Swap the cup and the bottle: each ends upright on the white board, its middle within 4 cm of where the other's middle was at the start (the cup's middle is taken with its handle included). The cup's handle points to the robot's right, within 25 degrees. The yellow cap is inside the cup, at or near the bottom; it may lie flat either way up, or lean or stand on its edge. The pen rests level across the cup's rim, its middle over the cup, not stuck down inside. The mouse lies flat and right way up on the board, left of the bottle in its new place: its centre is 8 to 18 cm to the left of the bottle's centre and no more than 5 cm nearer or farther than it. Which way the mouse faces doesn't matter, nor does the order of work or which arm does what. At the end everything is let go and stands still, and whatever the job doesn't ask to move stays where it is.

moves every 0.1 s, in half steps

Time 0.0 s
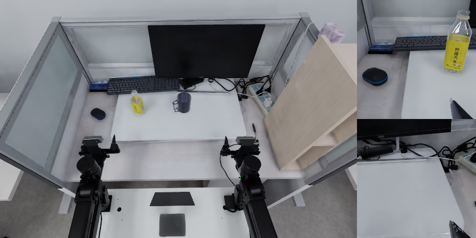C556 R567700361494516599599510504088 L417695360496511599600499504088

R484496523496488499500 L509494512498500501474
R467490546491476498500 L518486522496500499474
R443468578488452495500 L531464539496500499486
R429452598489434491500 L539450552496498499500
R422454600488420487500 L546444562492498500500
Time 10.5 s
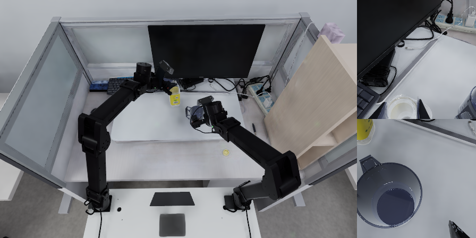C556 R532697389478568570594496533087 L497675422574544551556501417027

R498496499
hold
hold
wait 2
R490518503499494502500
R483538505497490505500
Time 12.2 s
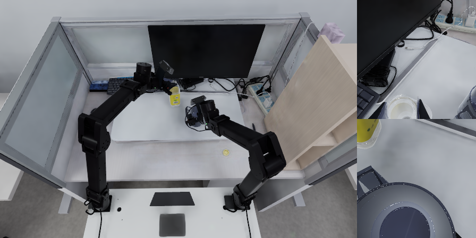C556 R524708398472568567592500538074 L497675422574544551556501417027

R501500502500500500460
R501482502
R501462502
R499450502
R499442502
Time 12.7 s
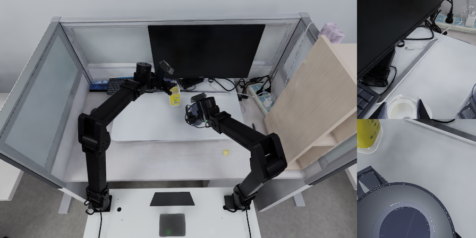C556 R524703399472570566592500538074 L497675422574544551556501417027

R499462502
R500480500
R500490500
R499490502
R499488502
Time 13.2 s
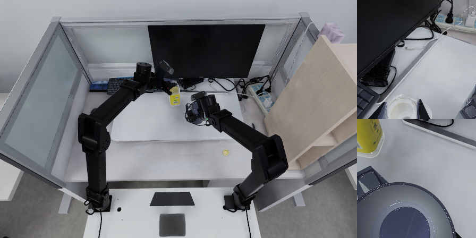C556 R525701398473570566592500538074 L497675422574544551556501417027

R499488502
R499488502
R497492503
R497494503
R499494502
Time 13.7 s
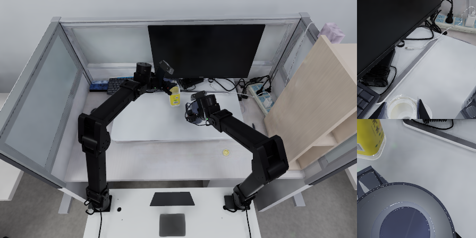C556 R524700398472569567592500539074 L497675422574544551556501417027

R501496502
hold
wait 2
R514502492500526500490 L510502499498504499490
R531504483500552500490 L522502496498510499490
R542508478500572500490 L537506492498518499490
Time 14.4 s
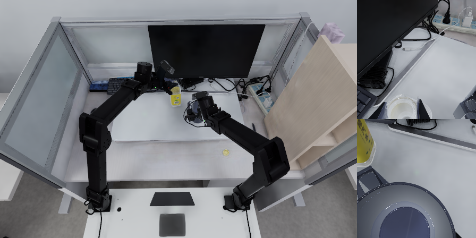C556 R526698397485567572598500521074 L499675422576543548553500415027

R543514476498580499490 L547510489496526501490
R547514475496584499490 L544514488496520501490
R548514477498586499490 L536520488496512501490
R551514474497586497490 L523522494
R554514469496586495490 L512522499
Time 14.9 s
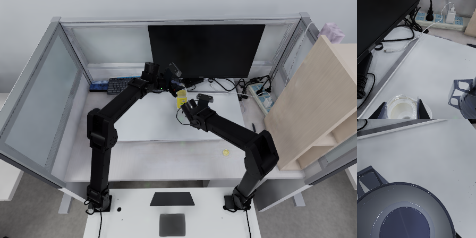C556 R533699393527569567592502461074 L507679420581545538543498410027

R560516463498584492490 L504518501
R565518457497582490490 L502514501
R556526464499552488490 L502510501
R546534471499524488490 L502508501
R533526485501508487490 L502508501
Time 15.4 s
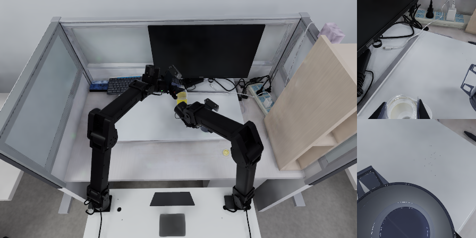C556 R540706388551570550569501428074 L507682420581545538543497410027

R523516494501504487490 L502506501
R517510495501502487490 L502508501
R519512493500502485490 L502508501
R521508492498502486514 L502506501502500499529
R521504492498502486514 L502502501501500498529
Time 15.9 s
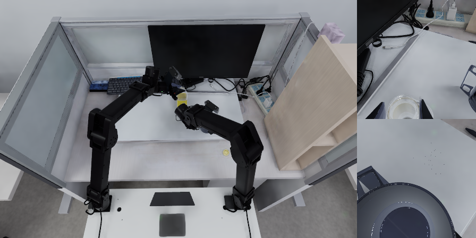C556 R540708388551569551569503427080 L507683420581544538543498410040

R519502493496502486512 L502502501502500499523
R518506489494502487500 L499506498498500501505
R518506489495502489500 L498506499
R519508486492502488500 L499506498
R514508490494500491500 L499506498
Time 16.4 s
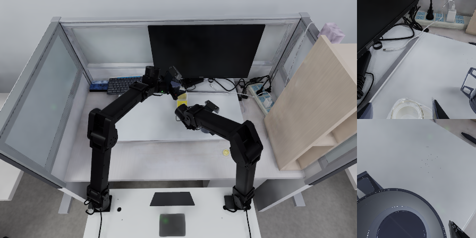C556 R542708388554568550568500427087 L507683420582543538543499410054

R509504494496500495500 L499506498
R505502496 L500504500
R503502497
R503502497
hold
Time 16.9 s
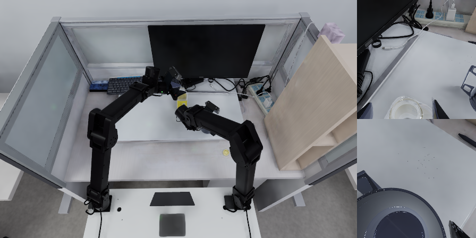C556 R542708387555567550568499427087 L507684420581544538543498410054

hold
hold
hold
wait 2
R489486497 L478484489
R476472494 L457464481
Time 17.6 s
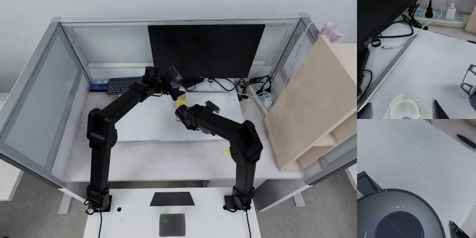C556 R542706387555567549568498427087 L506683419581545537543497410054

R465452485 L424452471501494502521
R462444475 L399450472501488502521
R466440468 L379496481496466507512
R468440465 L369538492492446510500
R488446462497496503460 L365556506489426513500
